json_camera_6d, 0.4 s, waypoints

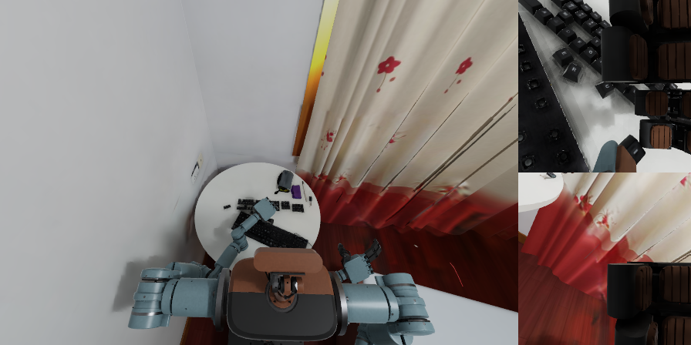R 473 381 1036, 0 -21 98, -100 1 0, 145, tips -79 -43 124, -125 -204 92, -101 -217 86, -14 -82 62, 6 -92 53. L 55 257 1258, -24 49 84, 41 -73 54, 16, tips -71 83 99, -70 110 106, -45 115 102, -12 82 61, 8 92 54. Camera 1176, 1 -64 -77
{"right": {"position": [0.473, 0.381, 1.036], "rotation": [0.014, 0.978, 0.207, -1.000, 0.014, 0.002], "gripper": 0.145, "thumb": [-0.079, -0.043, 0.124], "index": [-0.125, -0.204, 0.092], "middle": [-0.101, -0.217, 0.086], "ring": [-0.014, -0.082, 0.062], "little": [0.006, -0.092, 0.053]}, "left": {"position": [0.055, 0.257, 1.258], "rotation": [-0.879, -0.476, 0.025, 0.412, -0.732, 0.542], "gripper": 0.016, "thumb": [-0.071, 0.083, 0.099], "index": [-0.070, 0.110, 0.106], "middle": [-0.045, 0.115, 0.102], "ring": [-0.012, 0.082, 0.061], "little": [0.008, 0.092, 0.054]}}

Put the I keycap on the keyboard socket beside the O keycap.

{"right": {"position": [0.473, 0.381, 1.036], "rotation": [0.014, 0.978, 0.207, -1.000, 0.014, 0.001], "gripper": 0.144, "thumb": [-0.079, -0.043, 0.124], "index": [-0.126, -0.204, 0.092], "middle": [-0.101, -0.217, 0.086], "ring": [-0.014, -0.082, 0.062], "little": [0.006, -0.092, 0.053]}, "left": {"position": [0.023, 0.302, 1.209], "rotation": [-0.835, -0.548, 0.050, 0.498, -0.713, 0.494], "gripper": 0.015, "thumb": [-0.071, 0.083, 0.100], "index": [-0.070, 0.110, 0.106], "middle": [-0.045, 0.114, 0.102], "ring": [-0.012, 0.082, 0.061], "little": [0.008, 0.092, 0.054]}}
